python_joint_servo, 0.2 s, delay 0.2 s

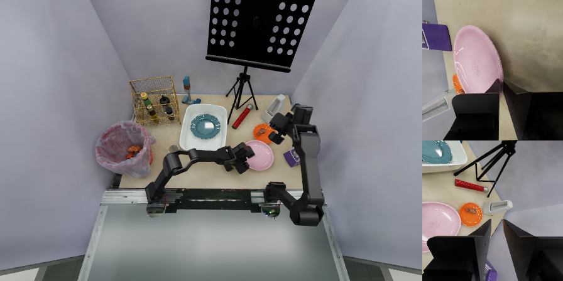R joints -3 58 70 -49 0 -60, 297 -322 305, 79 -5 -61, 50 -53 69, 20. L joints -67 122 78 -8 0 90, 209 -180 28, 25 -57 -78, -31 72 -62, 3. Camera -166 13 950, 48 0 -88, 0 -100 0
right.servo_j([-0.051, 1.007, 1.215, -0.861, 0.005, -1.042])
right.gripper.move(0.020)
left.servo_j([-1.165, 2.132, 1.365, -0.131, -0.004, 1.570])
left.gripper.move(0.003)

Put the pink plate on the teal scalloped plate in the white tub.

right.gripper.move(0.021)
left.servo_j([-1.165, 2.112, 1.409, -0.203, -0.004, 1.570])
left.gripper.move(0.000)
